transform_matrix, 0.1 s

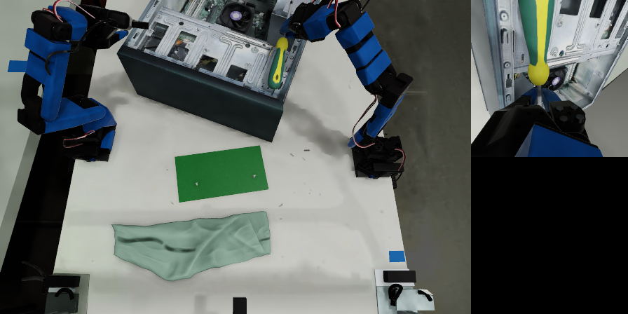R 192 -81 195, 42 51 -75, 9 80 60, 5. L 159 223 220, 65 -36 -67, -69 11 -72, 16. Camera -266 5 678, 34 -2 -94, 5 -100 4
right matrix: -0.903 0.094 0.420 0.192 0.321 0.797 0.511 -0.081 -0.287 0.597 -0.750 0.195; gripper: 0.005
left matrix: -0.333 -0.685 0.648 0.159 -0.926 0.109 -0.361 0.223 0.177 -0.720 -0.671 0.220; gripper: 0.016

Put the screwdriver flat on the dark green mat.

right matrix: -0.920 -0.039 0.389 0.162 0.199 0.809 0.553 -0.071 -0.336 0.587 -0.737 0.209; gripper: 0.000
left matrix: -0.333 -0.686 0.647 0.159 -0.926 0.109 -0.360 0.223 0.176 -0.719 -0.672 0.219; gripper: 0.017
